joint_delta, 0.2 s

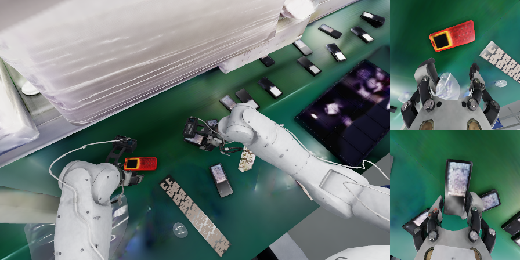R joints -56 -85 65 -77 -73 -20 75, 503 -67 41, 31 30 -90, 69 -72 0, 55. L joints 40 -59 -50 -73 42 -24 -76, 516 231 83, 19 -20 -96, -72 -70 0, 73. Camera 280 119 768, 36 -23 -91, -52 -86 1

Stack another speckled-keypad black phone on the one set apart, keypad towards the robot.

R521540469507563420496460 L500502499499498501499499
